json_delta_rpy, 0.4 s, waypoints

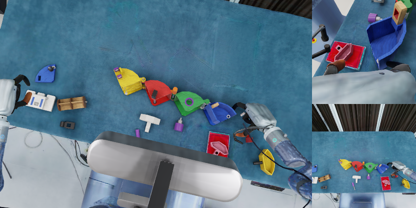R 398 -258 98, -36 55 -75, 92 34 -19, 82, tips 0 84 130, -8 154 136, -13 79 74, -29 85 66, -47 88 59. L 332 440 224, 46 -38 -80, 89 23 40, 19, tips -3 103 110, 14 124 133, 23 76 92, 36 81 76, 55 87 71. Camera 216 -5 1103, 18 4 -98, 23 -97 0

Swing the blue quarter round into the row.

{"right": {"position": {"x": -4.0, "y": 0.1, "z": 0.0}, "rotation": {"roll": 0.5, "pitch": 0.6, "yaw": -1.4}, "grip": 0.87, "thumb": {"thumb_x": 0.0, "thumb_y": 0.6, "thumb_z": -0.4}, "index": {"index_x": 0.0, "index_y": -0.1, "index_z": 0.0}, "little": {"little_x": 0.0, "little_y": 0.0, "little_z": -0.1}}, "left": {"grip": 0.23, "thumb": {"thumb_x": -0.1, "thumb_y": 0.3, "thumb_z": -0.7}, "index": {"index_x": 0.0, "index_y": -0.8, "index_z": -0.2}}}
